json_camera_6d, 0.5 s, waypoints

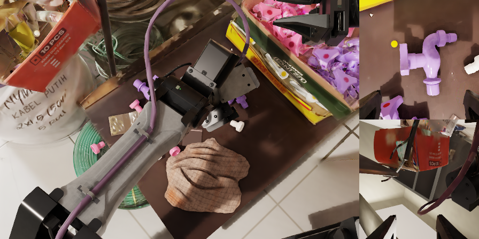R 162 -173 521, -98 -4 18, -5 100 -8, 34. L 77 -51 706, 33 -11 94, 47 88 -7, 72. Camera 753, 2 -30 -95
{"right": {"position": [0.162, -0.173, 0.521], "rotation": [0.176, 0.086, 0.981, -0.050, 0.996, -0.078], "gripper": 0.034}, "left": {"position": [0.077, -0.051, 0.706], "rotation": [0.818, -0.463, -0.341, 0.470, 0.880, -0.067], "gripper": 0.072}}

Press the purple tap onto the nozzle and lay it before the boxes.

{"right": {"position": [0.162, -0.173, 0.521], "rotation": [0.175, 0.086, 0.981, -0.050, 0.996, -0.079], "gripper": 0.034}, "left": {"position": [0.073, -0.052, 0.688], "rotation": [0.820, -0.452, -0.350, 0.460, 0.886, -0.066], "gripper": 0.072}}
